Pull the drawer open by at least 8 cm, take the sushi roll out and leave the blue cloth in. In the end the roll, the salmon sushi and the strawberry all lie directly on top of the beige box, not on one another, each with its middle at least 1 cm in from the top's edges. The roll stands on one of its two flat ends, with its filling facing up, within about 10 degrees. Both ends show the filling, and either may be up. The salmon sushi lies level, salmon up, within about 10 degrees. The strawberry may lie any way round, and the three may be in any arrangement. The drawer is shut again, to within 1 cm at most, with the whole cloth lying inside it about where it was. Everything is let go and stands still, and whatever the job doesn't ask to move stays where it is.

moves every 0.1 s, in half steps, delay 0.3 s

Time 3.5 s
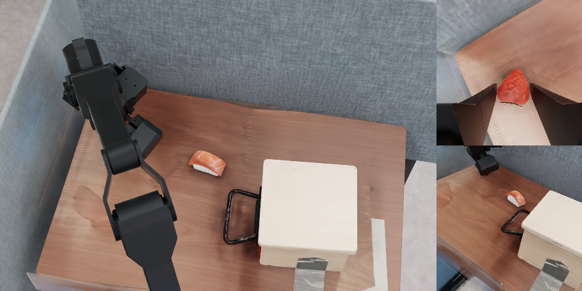C559 R455773426508592538579518441043

R500500500500500500490
R500502500500500500490
R500500500500500500490
R498500499500500500490
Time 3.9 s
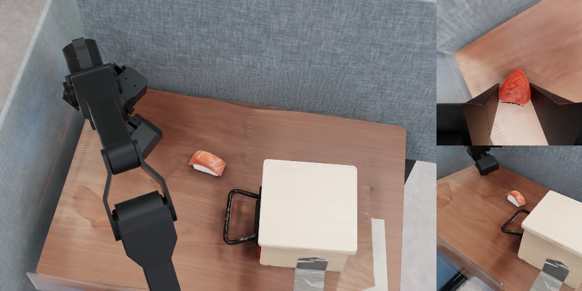C559 R455773426507592538579518441036

R500500500500500500505
hold
R509476486500504500500
R514448474500508500500
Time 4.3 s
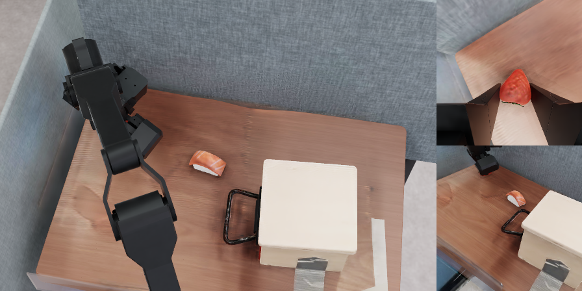C559 R455773426508592538579518441034

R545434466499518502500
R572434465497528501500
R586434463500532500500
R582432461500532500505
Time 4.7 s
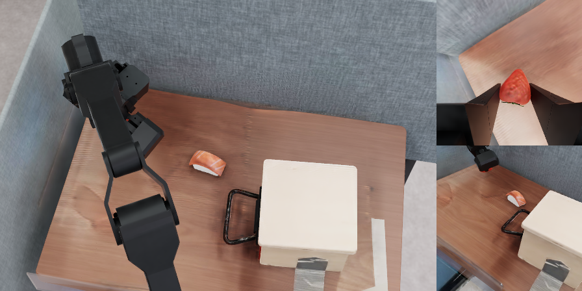C559 R457766423509592537577518438035

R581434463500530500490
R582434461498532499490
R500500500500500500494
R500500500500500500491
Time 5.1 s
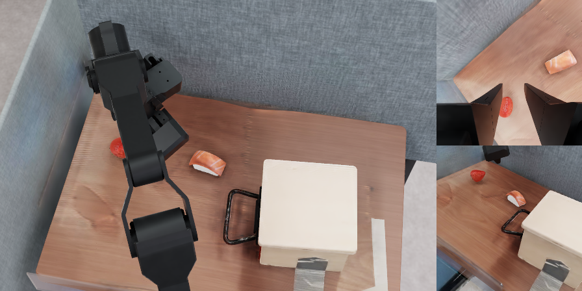C559 R473752416516593534562517423021

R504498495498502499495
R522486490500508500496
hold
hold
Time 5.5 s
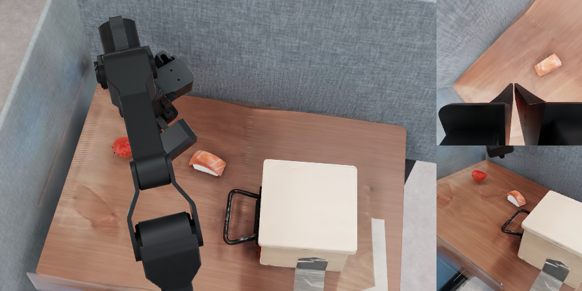C559 R478748414519593533557517419003

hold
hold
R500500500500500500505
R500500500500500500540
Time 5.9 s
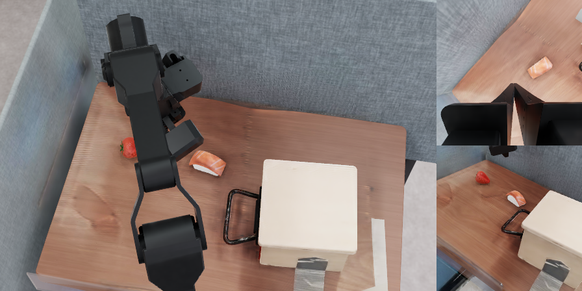C559 R479747413520592533555517418000

R500500500500500500540
R497500501500500500540
R500500500500500500531
R500500500500500500515
R500502500498500499505
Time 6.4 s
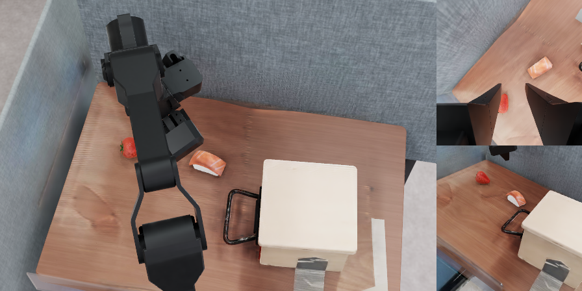C559 R479747413520592533555517418041

hold
hold
hold
hold
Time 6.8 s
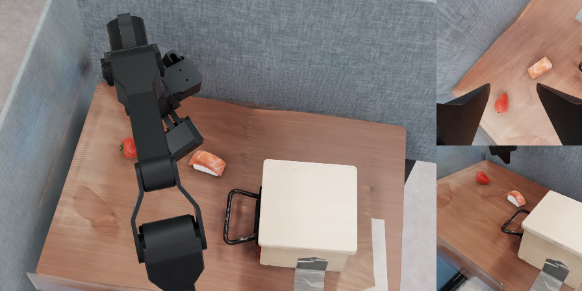C559 R479747413520593532555517418064

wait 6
R486508502497502501500
R452532504491508500500
R418560501484514497500
R400576493480518491500
R407572487483516490500
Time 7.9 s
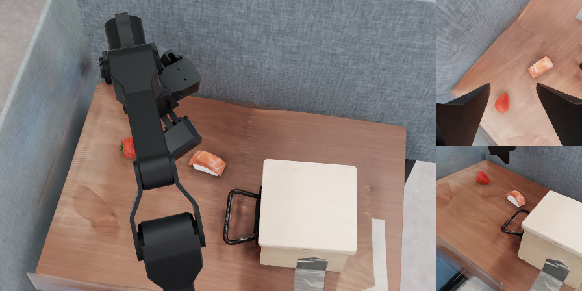C559 R477748414520593531554515417063

R437550488488512492500
R474522494495506496500
hold
hold
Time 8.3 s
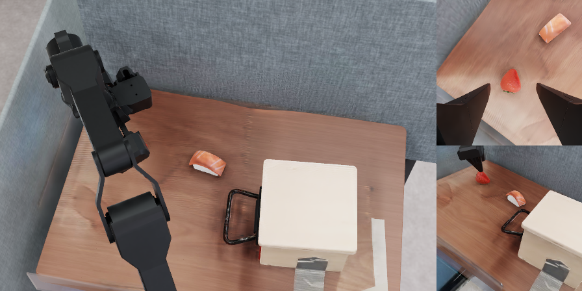C559 R459762412528594517545502411063

hold
hold
R504508502
R505514503
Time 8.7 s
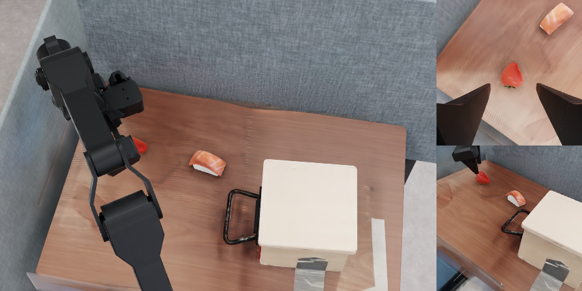C559 R457763412530594515544501410063

R505518503
R505516504
R503514504
R504514502
R504514502
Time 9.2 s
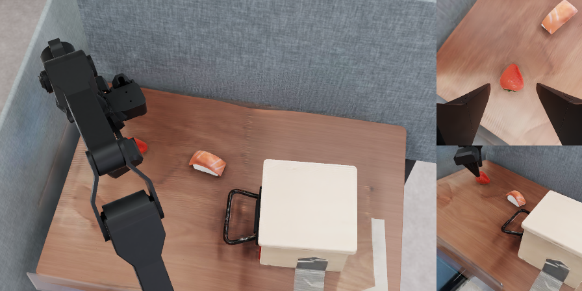C559 R458766412530594515543501410063

R503510504
R503510504
R502508501
R502510501
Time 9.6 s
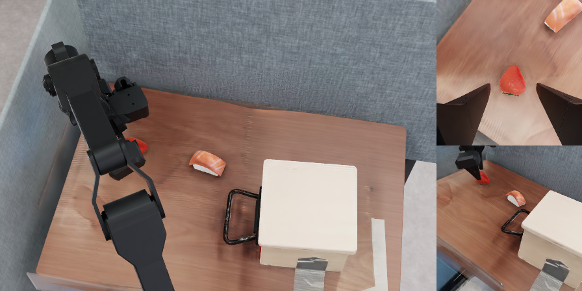C559 R459769413530594515543501410063

R500510500
R502510501
R504510502
R504508502
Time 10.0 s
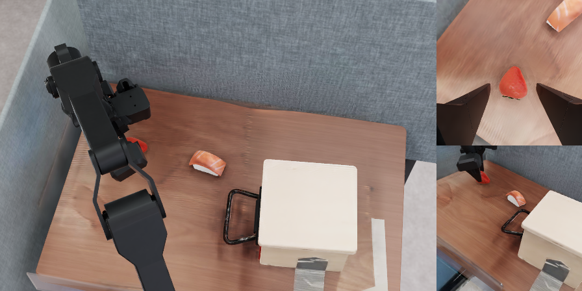C559 R459770413530594515543501410063

R501508503
R501508503
R501510503
R500506500
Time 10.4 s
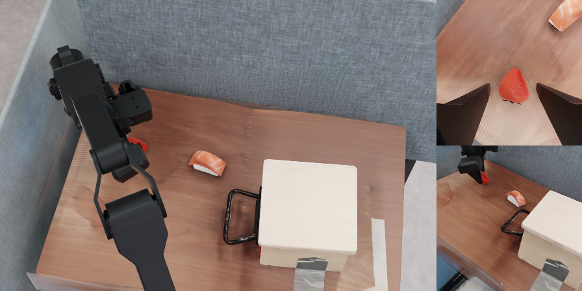C559 R460772413530594515543501410063

R501504498500500500495
R500500500500500500495
R500500500500500500490
R500500500500500500490
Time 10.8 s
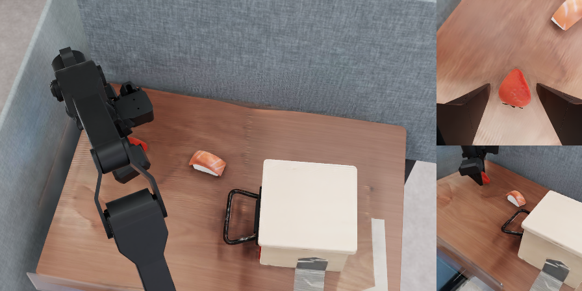C559 R460774414530594515543501410062

R500500500500500500490
R500500500500500500490
R500500500500500500490
R500500500500500500490
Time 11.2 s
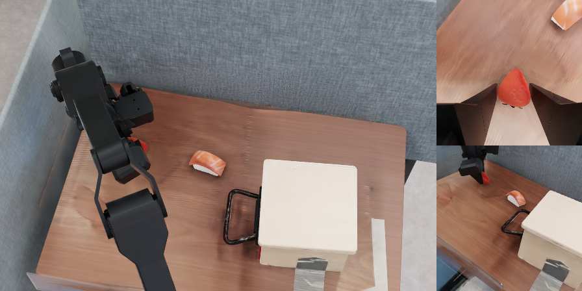C559 R460774414530594515543501410044

R500500500500500500495
R500500500500500500490
R500500500500500500490
R500500500500500500495
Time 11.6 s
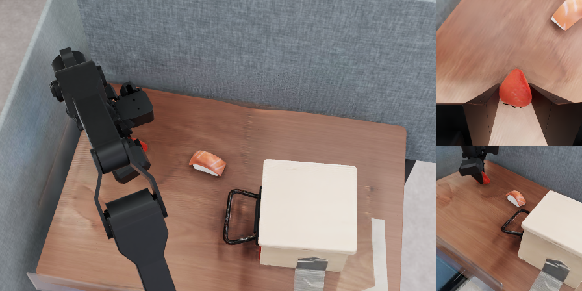C559 R460774414530594515543501410036

R500500500500500500490
R500500500500500500495
R500500500500500500495
R500500500500500500495
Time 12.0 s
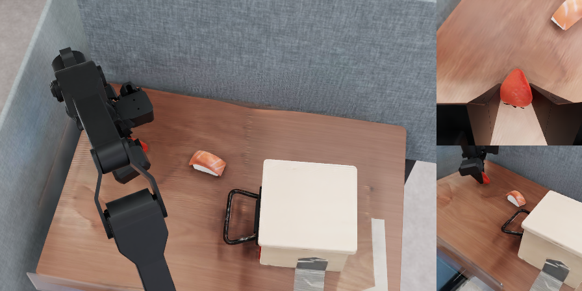C559 R460774414530594515543501410033

R500500500500500500505
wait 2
R498478495
R498456490
R518436484504504502500
R539428483505508503500
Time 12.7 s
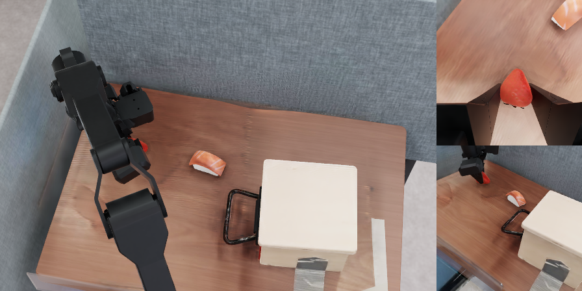C559 R460773414530594516543501410033

R552428482505508503500
R556430480505508503500
R557432478505508503500
R556430480505508503500
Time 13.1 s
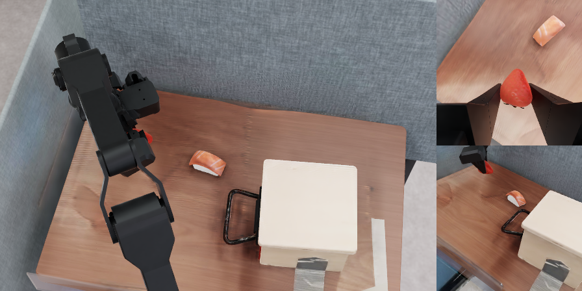C559 R465760411530594517540504409033

R532458488
R509486495
hold
hold
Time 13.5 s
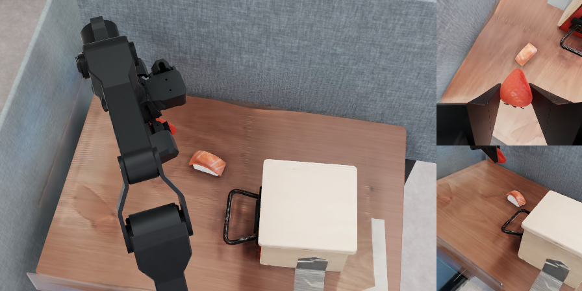C559 R476747407529594519535508407033

hold
hold
R517500501500504500500
R566498500500518500500
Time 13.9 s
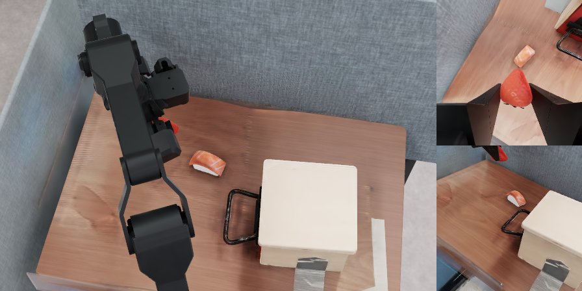C559 R476746407529594519535508407033

R627498493498534499500
R676496478496546498500
R701496457494554499500
R708494433494558499500
R692496415493558501500
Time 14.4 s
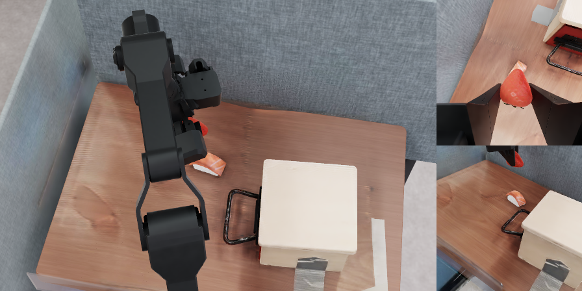C559 R493746406532594513520507402033

R662496408495552502500
R619496419497540501500
R569498446497524501500
R525498479498510499500
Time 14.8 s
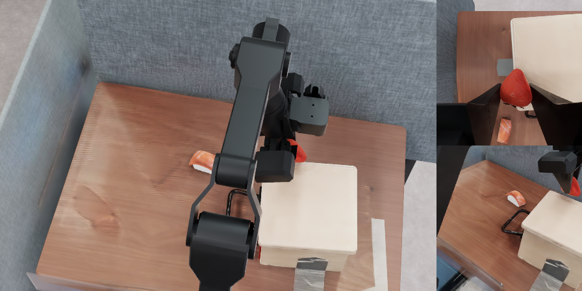C559 R533745393533594495481502402033

R504498495
hold
hold
hold
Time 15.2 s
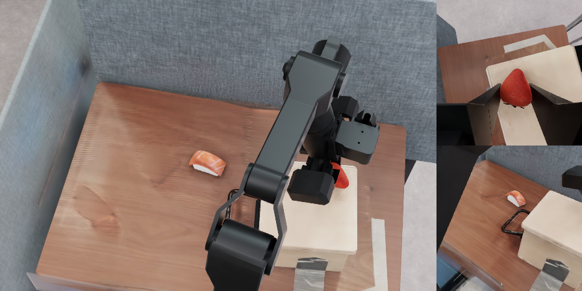C559 R545744384532594489466501406033

R500510500
R500520500
R500516500500500500531
R499504502502500501531
R500500500500500500519
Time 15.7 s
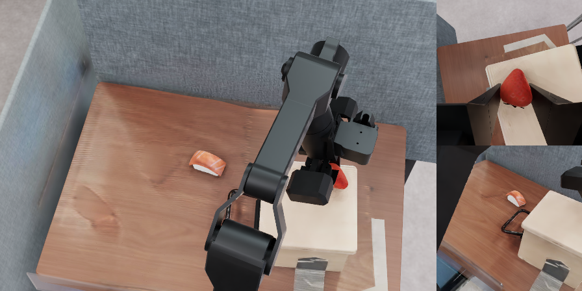C559 R545746384532594489466501406033

hold
hold
hold
hold
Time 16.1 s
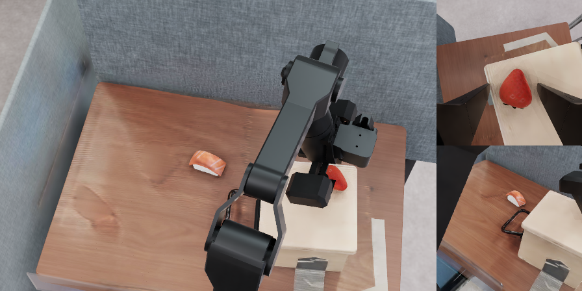C559 R545747384532594489466501406065

hold
R495470502
R490442502
R473434510515500505495
R460446515526498510495
R451454524534498512500
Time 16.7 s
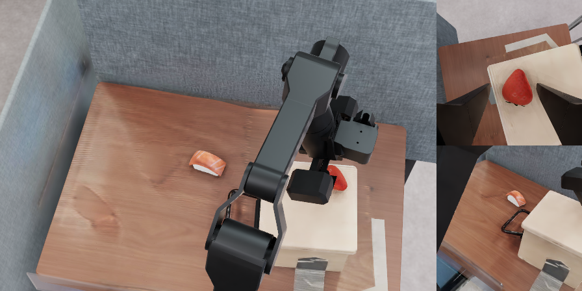C559 R545743384532594489466501406064

R445458527537498511500
R467476518523500507500
R489492506507500503500
hold
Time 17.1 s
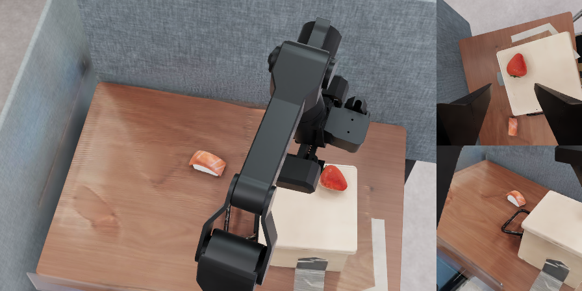C559 R537732388527596507466516407058

hold
hold
hold
R480520519500498504500
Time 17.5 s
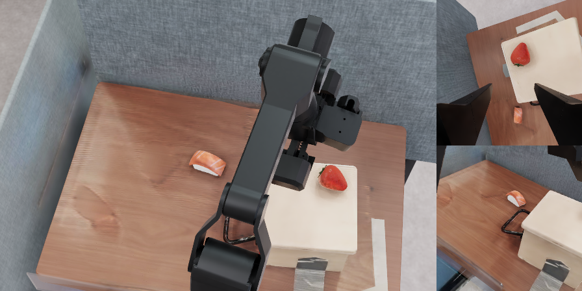C559 R534730389525596513465522409058

R426570560497496516500
R359632593490496531500
R314666592483498536500
R317658561481500531500
R370608528486500520500
R446546508494500508500
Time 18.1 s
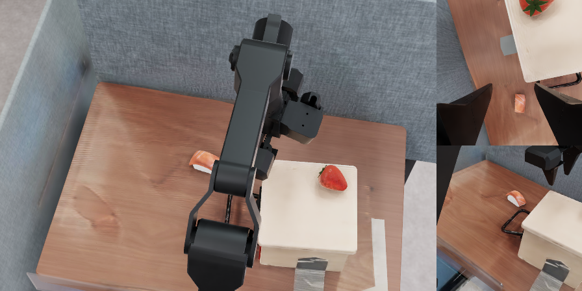C559 R516748402511599509465512407058

R492508503
hold
hold
hold
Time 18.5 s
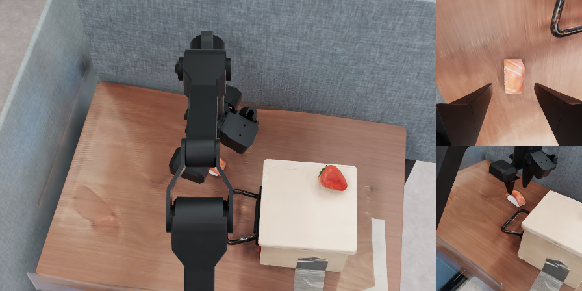C559 R494766407500600501464501407058

hold
R501512498
R501524498
R498530499500498500500
R498530499
R501532498500496500500
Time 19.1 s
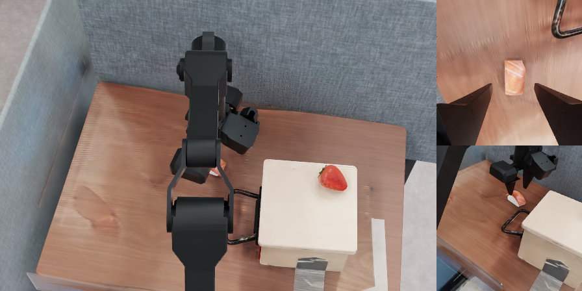C559 R494767407500600501464501407058

R501522498
R500508500500498500495
R500500500500500500495
R500500500500500500490
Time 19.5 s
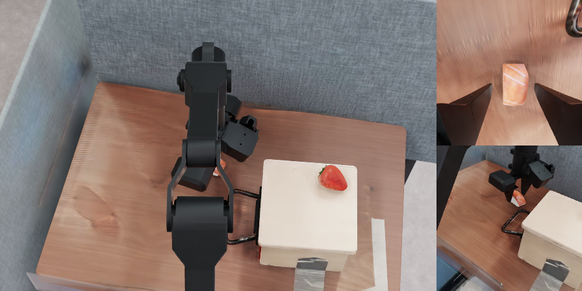C559 R494773407500600501466501406058

R500500500500500500490
R499500502500500500495
R500500500500500500490
R500502500500500500490
